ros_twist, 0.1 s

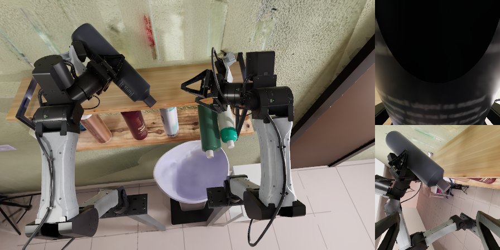R 199 -83 445, 36 88 -31, 21 -40 -89, 97. L 318 137 461, 82 -55 -18, -21 -57 79, 71. Camera -159 -43 884, 51 -3 -86, -9 -100 -2

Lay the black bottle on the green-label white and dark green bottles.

right_twist: {linear: {x: 0.002, y: -0.004, z: 0.008}, angular: {x: -0.03, y: -0.05, z: -0.03}}
right_gripper: {position: 0.098}
left_twist: {linear: {x: -0.055, y: -0.160, z: -0.092}, angular: {x: -0.81, y: 0.74, z: -0.57}}
left_gripper: {position: 0.031}
